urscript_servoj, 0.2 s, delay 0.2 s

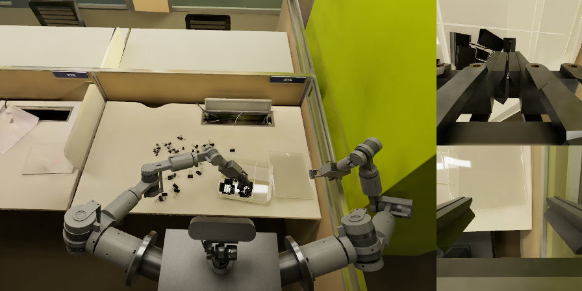R joints 128 -43 -79 -114 65 134 43, 402 -478 272, 24 3 -97, -4 -100 -4, 74. L joints 22 99 -15 -40 -91 48 -48, 455 -135 74, -8 -59 -80, -4 -80 60, 2. Camera -178 8 1437, 54 1 -84, 4 -100 1
servoj([2.2415, -0.7488, -1.3713, -1.9948, 1.1419, 2.3458, 0.7456]) # right
rq_move(0) # right
servoj([0.3898, 1.7330, -0.2666, -0.6929, -1.5934, 0.8303, -0.8383]) # left
rq_move(247) # left

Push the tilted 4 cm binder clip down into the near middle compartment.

servoj([0.4759, 1.6934, -0.3814, -0.6679, -1.6989, 0.7904, -0.6285]) # left
rq_move(197) # left
